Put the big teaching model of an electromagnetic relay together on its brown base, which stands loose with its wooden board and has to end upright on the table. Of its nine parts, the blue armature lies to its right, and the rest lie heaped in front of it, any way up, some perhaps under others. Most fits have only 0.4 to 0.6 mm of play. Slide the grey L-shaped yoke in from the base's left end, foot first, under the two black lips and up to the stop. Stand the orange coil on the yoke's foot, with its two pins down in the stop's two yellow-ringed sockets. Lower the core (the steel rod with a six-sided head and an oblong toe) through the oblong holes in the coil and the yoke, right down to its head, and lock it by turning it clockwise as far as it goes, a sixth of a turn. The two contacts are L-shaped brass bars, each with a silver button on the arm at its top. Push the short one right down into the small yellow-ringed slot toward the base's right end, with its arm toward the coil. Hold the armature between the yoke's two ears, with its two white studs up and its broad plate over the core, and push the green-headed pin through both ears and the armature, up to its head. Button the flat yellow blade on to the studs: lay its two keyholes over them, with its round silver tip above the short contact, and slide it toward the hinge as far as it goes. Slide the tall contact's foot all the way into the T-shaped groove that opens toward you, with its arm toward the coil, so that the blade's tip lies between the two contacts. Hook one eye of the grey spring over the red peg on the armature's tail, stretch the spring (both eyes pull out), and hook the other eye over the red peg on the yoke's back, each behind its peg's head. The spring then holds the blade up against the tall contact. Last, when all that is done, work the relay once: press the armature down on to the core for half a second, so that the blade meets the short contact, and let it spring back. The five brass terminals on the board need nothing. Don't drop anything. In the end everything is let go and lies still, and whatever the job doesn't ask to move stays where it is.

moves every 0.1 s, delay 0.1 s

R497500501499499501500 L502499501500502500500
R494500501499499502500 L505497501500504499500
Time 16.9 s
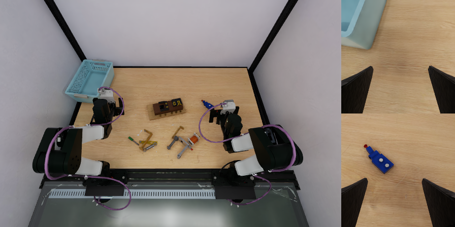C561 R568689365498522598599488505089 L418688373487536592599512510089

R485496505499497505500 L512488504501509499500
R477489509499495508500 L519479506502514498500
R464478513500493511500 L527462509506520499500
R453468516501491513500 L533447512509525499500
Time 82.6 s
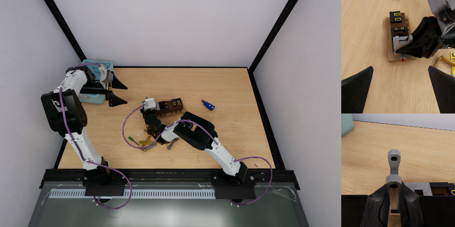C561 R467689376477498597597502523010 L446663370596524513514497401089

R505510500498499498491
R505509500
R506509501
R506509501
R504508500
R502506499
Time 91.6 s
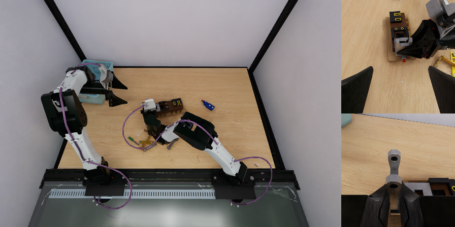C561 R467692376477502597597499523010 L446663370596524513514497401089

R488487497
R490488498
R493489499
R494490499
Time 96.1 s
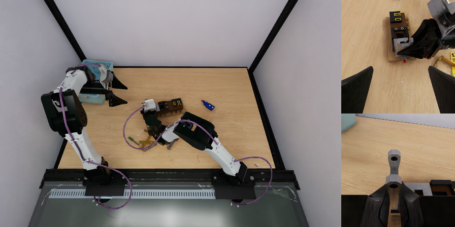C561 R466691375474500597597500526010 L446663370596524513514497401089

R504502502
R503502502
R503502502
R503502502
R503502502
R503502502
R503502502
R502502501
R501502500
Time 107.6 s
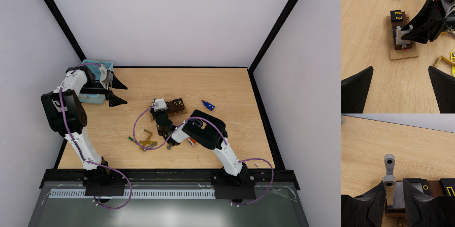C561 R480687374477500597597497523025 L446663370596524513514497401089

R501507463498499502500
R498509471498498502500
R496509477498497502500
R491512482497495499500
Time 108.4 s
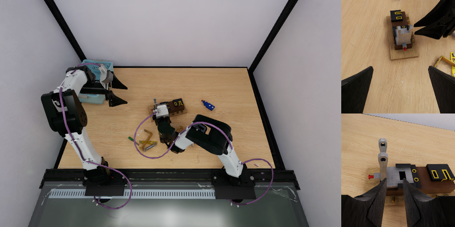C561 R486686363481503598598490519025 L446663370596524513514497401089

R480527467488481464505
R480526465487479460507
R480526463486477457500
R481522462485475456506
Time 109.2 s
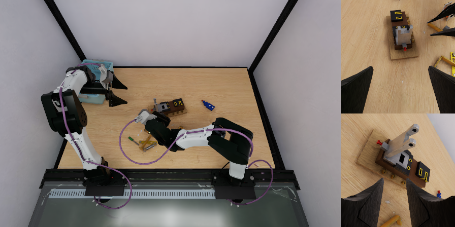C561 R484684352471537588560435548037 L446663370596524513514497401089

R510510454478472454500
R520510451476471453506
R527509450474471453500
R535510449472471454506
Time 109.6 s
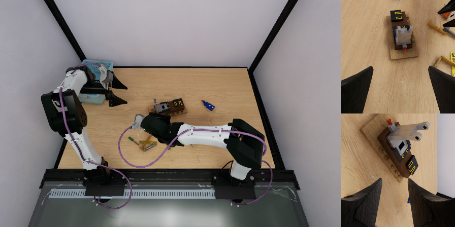C561 R489678345474561575519427566042 L446663370596524513514497401089

R541511449471472455500
R546518449469472457505
R549523449468473458500
R549534452467474461505
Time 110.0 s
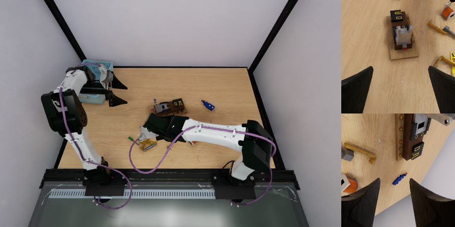C561 R501676335486582556475443578048 L446663370596524513514497401089

R549541454467475463500
R545549459469480469505
R545558463471483472500
R538558469476490478500
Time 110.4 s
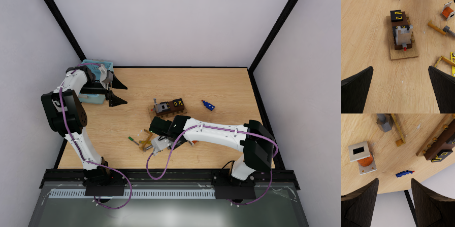C561 R512681328502593538445470578052 L446663370596524513514497401089

R529554475481494484500
R518543479485499488500
R512537482487501491500
R505529484489502494500
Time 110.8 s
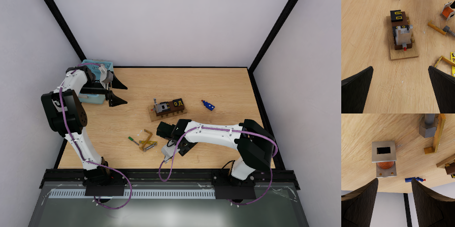C561 R523692324515595526435490575054 L446663370596524513514497401089

R504525484490502495500
R503523483491502495500
R503522483491503495500
R503522483491503495500
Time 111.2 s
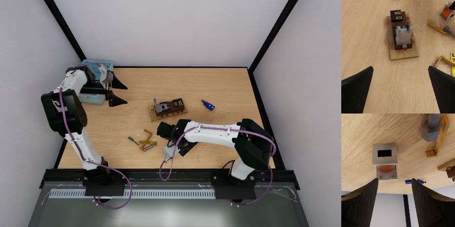C561 R524694324516596525434491574054 L446663370596524513514497401089

R503521483491503495500
R504519485492503495500
R504514488494503496500
R503507492497502497500
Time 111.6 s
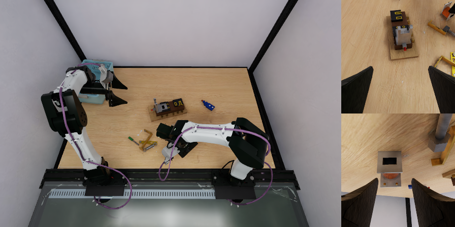C561 R524698322519596519435498576054 L446663370596524513514497401089

R500502495
R500500497
hold
hold
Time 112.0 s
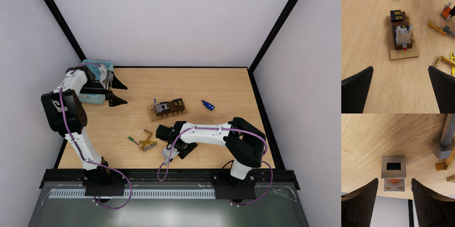C561 R524699321520597517436499577054 L446663370596524513514497401089

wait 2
R500501501500499500500
R498503501500500501500
R499510503
R500517505500499501500
R502522506
R502523507
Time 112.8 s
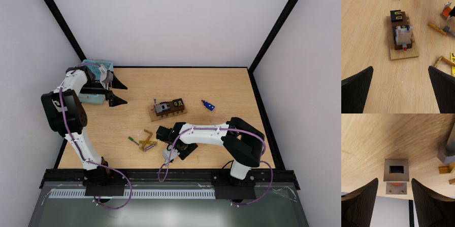C561 R525701320521596517436501577054 L446663370596524513514497401089

R500518508501500502500
R499514508
R498509508
R500506507501500502500
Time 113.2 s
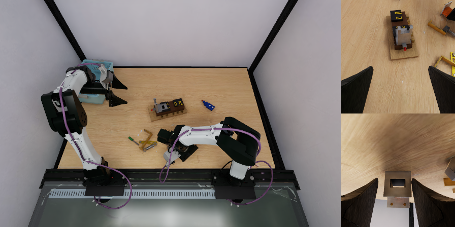C561 R527707320522596516436502577054 L446663370596524513514497401089

R499503507
R498502507
R499502507
R499501507
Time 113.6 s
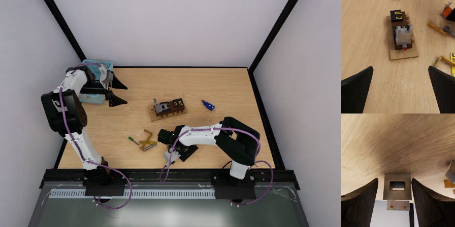C561 R527708320522596516436502577054 L446663370596524513514497401089

R499501506
R499500504
R499500502500499501474
R500500500500500500474
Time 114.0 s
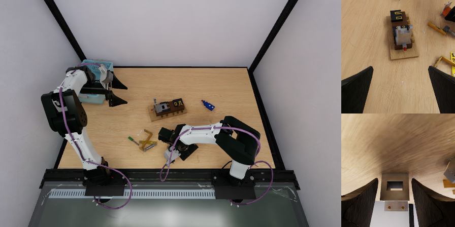C561 R527708321521596516436501577054 L446663370596524513514497401089

R500500500500500500481
R500500500500500500487
R500500500500500500487
R500499500500500500487
R501498499
R501496499
R504488498
R507480496500500499490
R506471497
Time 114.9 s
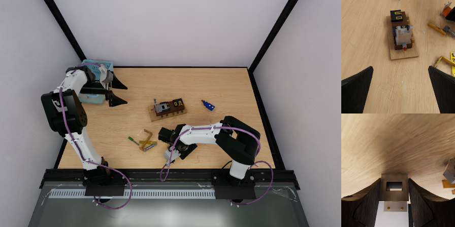C561 R527708321521596516436501576042 L446663370596524513514497401089

R505462497499500498490
R498464501500500500490
R492468504501500502490
R494477503501500503490
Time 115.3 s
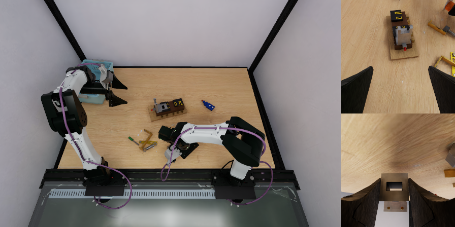C561 R528703321523596515436503576042 L446663370596524513514497401089

R498483501
R499485501
R498485501
R497486501
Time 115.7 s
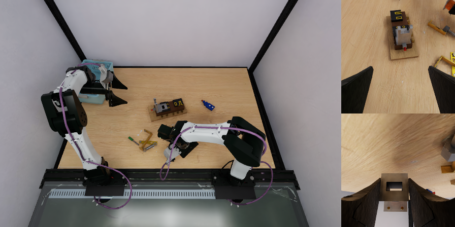C561 R527701321522596515436503577042 L446663370596524513514497401089

R497486501
R497487501
R497491501
R499496500
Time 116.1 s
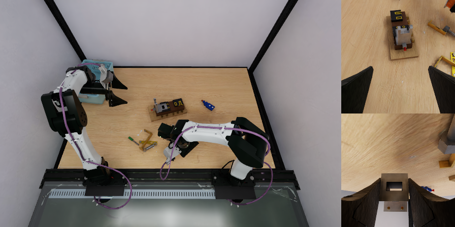C561 R527698321521596516436501577042 L446663370596524513514497401089

hold
hold
R499502500
R499502500
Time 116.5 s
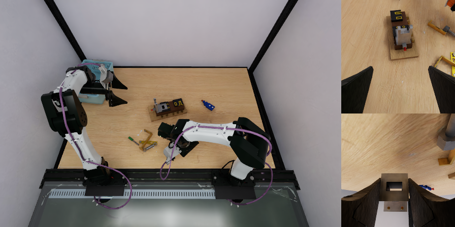C561 R527697321520597516436501577042 L446663370596524513514497401089

R499502500
R499502500
R499502500
R499502501
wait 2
R492498501499499504490
R485495501497498509490
R465484508495497521490
R448473516495496531490
R436455527497497541490
R430442534499497547490
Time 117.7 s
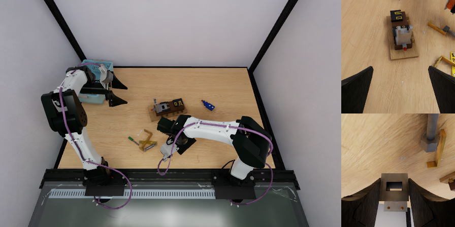C561 R519694324506599511435496576042 L446663370596524513514497401089

R433433538499499549490
R437430541499499548490
R444429544497501547490
R448427546496502547490
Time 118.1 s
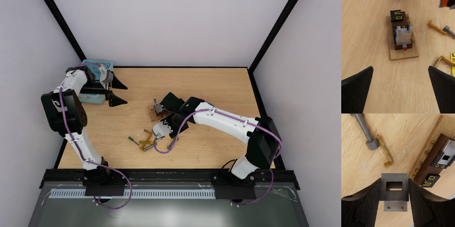C561 R505679334470595510444474578042 L446663370596524513514497401089

R455431551491504547490
R460437555486505546490
R468458558478505542490
R475474557472504539490
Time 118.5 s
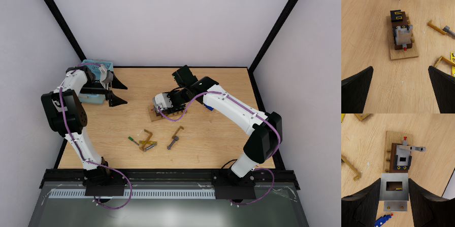C561 R496659354433574510468460586042 L446663370596524513514497401089

R480494548468500535490
R482505538467497533490
R479514522469491530490
R476519511472487528490
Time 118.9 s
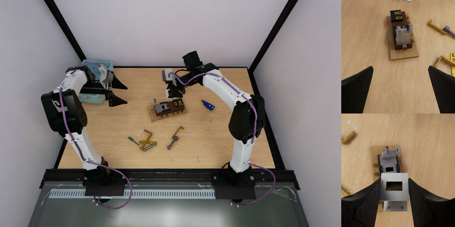C561 R495663373416554498485482597042 L446663370596524513514497401089

R472520499478485525490
R469520491482484523490
R475515489488487519490
R479509493494490516490
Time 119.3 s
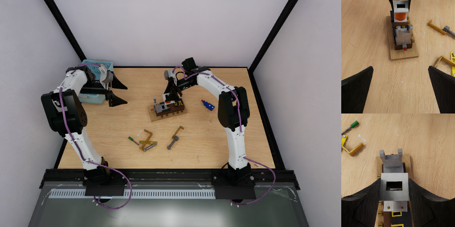C561 R491677376410538479480504598042 L446663370596524513514497401089

R483503494498493513490
R486499495501494511490
R488499493500495510490
R490503491498495508490
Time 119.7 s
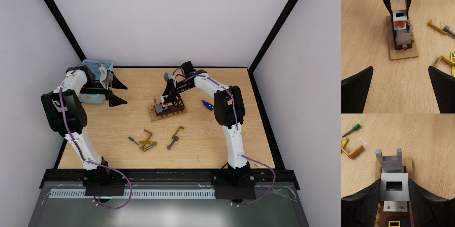C561 R489681376409533476477506597042 L446663370596524513514497401089

R491505489497495507490
R491503489497495506490
R491501489497495506490
R491499489497495507490
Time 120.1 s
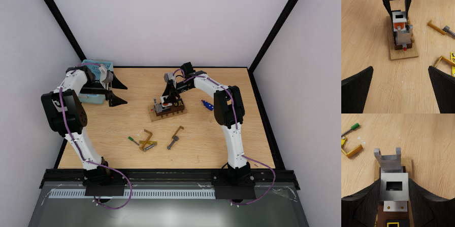C561 R488682376408532476476505597042 L446663370596524513514497401089

R491499489497495507490
R491498489497495507490
R491498490498495506490
R492499490498496506490
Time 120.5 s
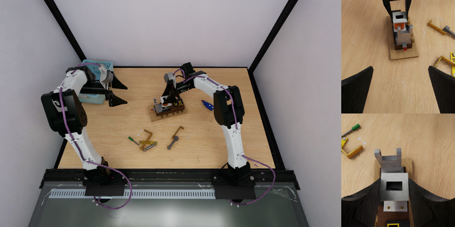C561 R488682376408530475475505597042 L446663370596524513514497401089

R494499492498497504490
R497498496499498503490
R499496500
R501496502
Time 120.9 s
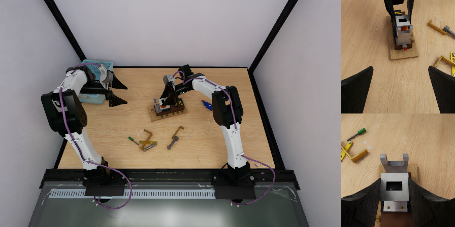C561 R486683373408526471472506596042 L446663370596524513514497401089

R501497503
R501498503
R501498503
R501498503
R501498503
R501498503
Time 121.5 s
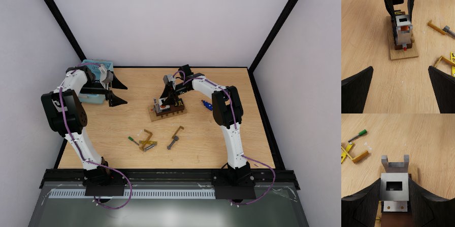C561 R486682373408525471471506596042 L446663370596524513514497401089

R501499502
R502501501
R502502501
R502502501
R501502500
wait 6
R501501500
R501501499
R501503499
R501505499
R501506499
R502507499
R501507499
R501507499
R501507498
R501507499
R501507499
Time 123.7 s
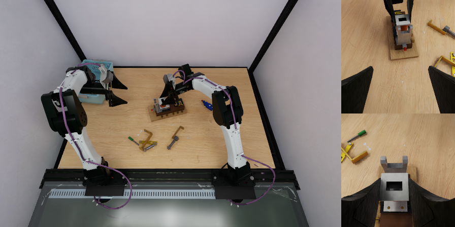C561 R486682373408525471471506596042 L446663370596524513514497401089

R501505500
R500503500
hold
hold
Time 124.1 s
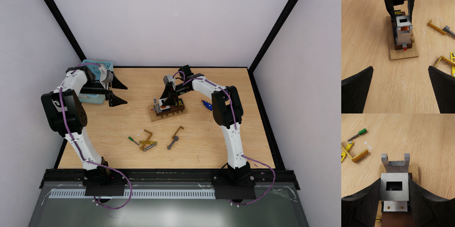C561 R486683373408526471471507596042 L446663370596524513514497401089

hold
hold
hold
hold
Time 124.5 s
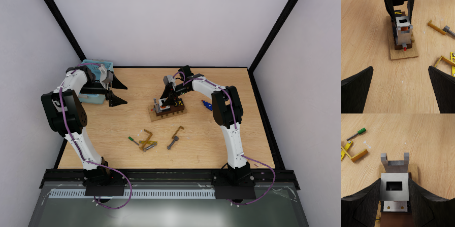C561 R486683373408526471471506596042 L446663370596524513514497401089

hold
R500500500
R501502501500501499490
R501504502501501498490
R501504501
R500502500500500500490
hold
R499499499499499502490
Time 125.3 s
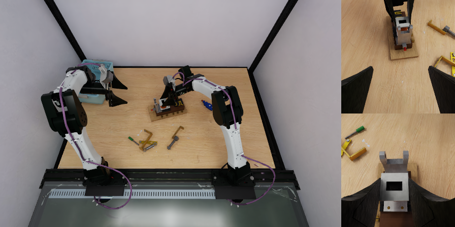C561 R486684373408527472472506596042 L446663370596524513514497401089

R499501499499499501490
R500502499
R500502500500500500490
R500502500
hold
R500501499
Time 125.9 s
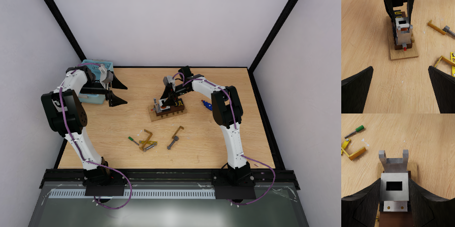C561 R486685373408527472472505596042 L446663370596524513514497401089

R500500498499499501490
R499499497
R500500498
R500501499
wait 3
R500501498
hold
hold
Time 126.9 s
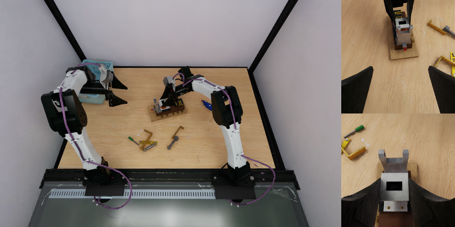C561 R486685373408527471472505596042 L446663370596524513514497401089

R500497499
R500495499
R500495499
R499495499
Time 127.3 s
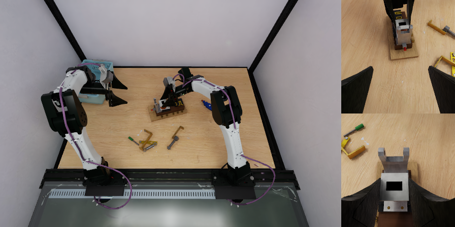C561 R486686373408527471471505596042 L446663370596524513514497401089

R499496499
R500497499
R500497500
R500497499
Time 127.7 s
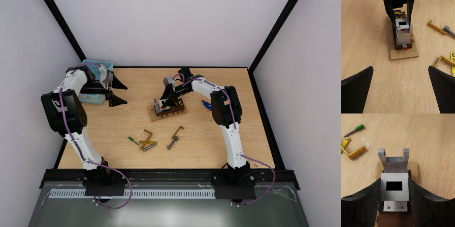C561 R486686373408527471471505596042 L446663370596524513514497401089

R500498499
R501499500
R501499500
R500500500
hold
R500501500500501500490
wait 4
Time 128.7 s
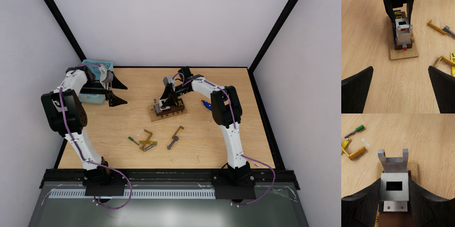C561 R486686374408526471472506596042 L446663370596524513514497401089

hold
hold
hold
hold
